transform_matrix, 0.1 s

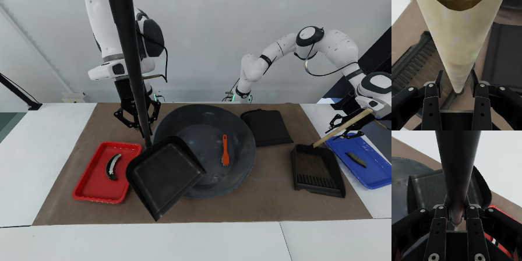R 714 -177 429, 54 18 -82, 45 -89 10, 21. L 584 689 207, 25 -62 -74, -92 -39 3, 42. Camera 977 -40 803, -58 4 -81, 3 100 3
right matrix: 0.710 0.450 0.541 0.714 0.423 -0.887 0.183 -0.177 0.563 0.099 -0.820 0.429; gripper: 0.021
left matrix: 0.309 -0.919 0.246 0.584 -0.674 -0.393 -0.625 0.689 0.671 0.027 -0.741 0.207; gripper: 0.042

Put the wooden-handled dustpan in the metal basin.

right matrix: 0.709 0.379 0.594 0.735 0.321 -0.924 0.207 -0.199 0.627 0.044 -0.777 0.411; gripper: 0.000
left matrix: 0.310 -0.919 0.245 0.582 -0.675 -0.394 -0.624 0.689 0.670 0.028 -0.742 0.205; gripper: 0.001
